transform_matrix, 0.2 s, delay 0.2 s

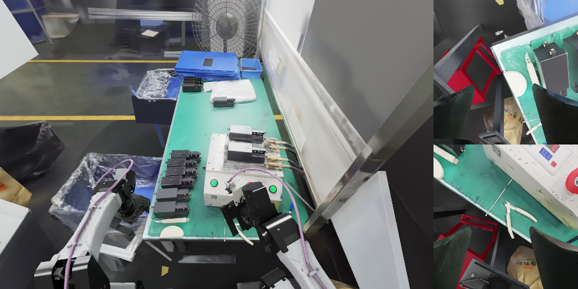R 211 -130 198, 60 35 -72, 50 -86 0, 86. L 245 247 125, 8 19 -98, 92 -39 0, 87. Camera -70 -49 863, 69 -3 -73, -6 -100 -2
right matrix: 0.624 0.502 0.598 0.211 0.362 -0.865 0.348 -0.130 0.692 0.000 -0.722 0.198; gripper: 0.086
left matrix: 0.384 0.920 0.082 0.245 0.899 -0.393 0.194 0.247 0.210 0.000 -0.978 0.125; gripper: 0.087

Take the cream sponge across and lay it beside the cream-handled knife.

right gripper: 0.087
left matrix: 0.414 0.904 0.107 0.244 0.874 -0.427 0.231 0.254 0.255 -0.002 -0.967 0.136
